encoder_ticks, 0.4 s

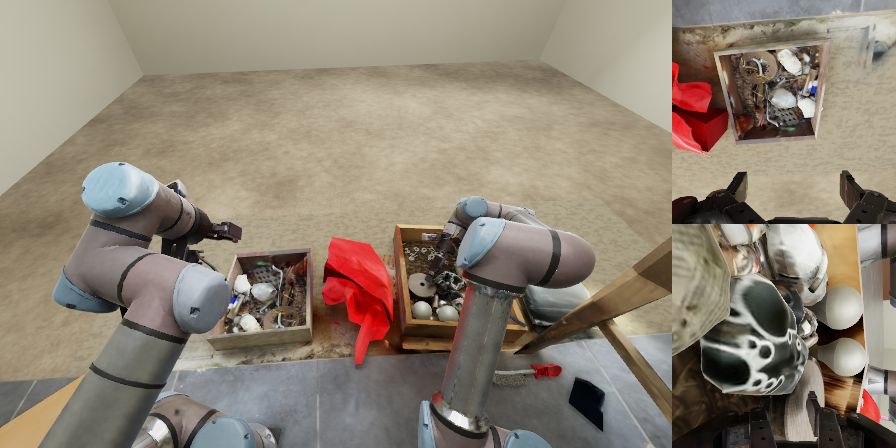R joints 74 -46 76 -67 -75 -78, 527 -240 41, -67 48 -57, -47 34 82, 38. L joints 73 -126 111 -102 -81 -16, 375 370 423, 48 1 -88, -3 100 0, 87. Camera -47 60 922, 69 4 -72, 4 -100 -2
2886,1529,2913,1289,1198,1164,38,2879,617,3311,887,1124,1869,87

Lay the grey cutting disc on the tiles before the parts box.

2884,1513,2889,1328,1199,1165,0,2879,617,3311,887,1124,1869,87
